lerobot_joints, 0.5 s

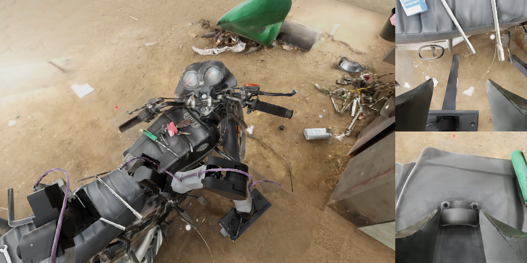R joints 41 106 54 28 38 -10, 422 -36 94, 95 1 -32, 15 -90 41, 47. L joints -10 81 92 -73 -5 -9, 289 215 248, 48 -1 -88, 0 -100 1, 61. Camera -5 4 960, 40 -32 -86, -62 -78 0
{"right_j1.pos": 40.8, "right_j2.pos": 106.4, "right_j3.pos": 54.4, "right_j4.pos": 27.8, "right_j5.pos": 37.5, "right_j6.pos": -10.0, "right_grip.pos": 54, "left_j1.pos": -10.4, "left_j2.pos": 81.0, "left_j3.pos": 92.0, "left_j4.pos": -72.8, "left_j5.pos": -4.6, "left_j6.pos": -9.4, "left_grip.pos": 71}

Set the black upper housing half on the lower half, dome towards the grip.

{"right_j1.pos": 40.9, "right_j2.pos": 98.6, "right_j3.pos": 60.8, "right_j4.pos": 13.0, "right_j5.pos": 37.0, "right_j6.pos": -9.6, "right_grip.pos": 2, "left_j1.pos": -10.4, "left_j2.pos": 81.0, "left_j3.pos": 92.0, "left_j4.pos": -72.8, "left_j5.pos": -4.6, "left_j6.pos": -9.4, "left_grip.pos": 71}
